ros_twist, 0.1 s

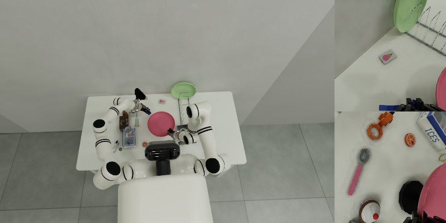R 324 -58 116, 44 32 -84, 67 51 54, 6. L 514 83 146, 29 -40 -87, -80 -60 0, 10. Camera -187 -10 1438, 46 -3 -89, -9 -100 -1

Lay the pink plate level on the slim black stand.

right_twist: {linear: {x: 0.000, y: 0.000, z: 0.000}, angular: {x: 0.00, y: 0.00, z: 0.00}}
right_gripper: {position: 0.000}
left_twist: {linear: {x: 0.015, y: 0.037, z: -0.008}, angular: {x: 0.01, y: 0.01, z: 0.07}}
left_gripper: {position: 0.000}
